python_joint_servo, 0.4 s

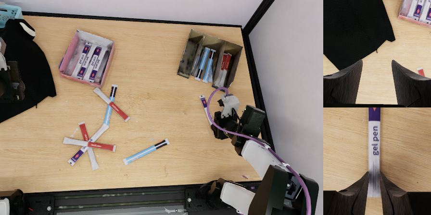R joints -20 76 22 1 -22 -26, 263 -349 19, 65 17 -74, 24 -97 -2, 17. L joints 1 67 56 -31 1 0, 327 305 207, 75 0 -66, 0 -100 0, 47. Camera 2 0 853, 37 -16 -92, -6 -99 15
right.servo_j([-0.357, 1.332, 0.376, 0.010, -0.392, -0.461])
right.gripper.move(0.017)
left.servo_j([0.011, 1.172, 0.983, -0.539, 0.019, 0.004])
left.gripper.move(0.047)

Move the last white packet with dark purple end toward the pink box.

right.servo_j([0.218, 1.132, 0.580, -0.291, 0.042, 0.057])
right.gripper.move(0.000)
left.gripper.move(0.048)
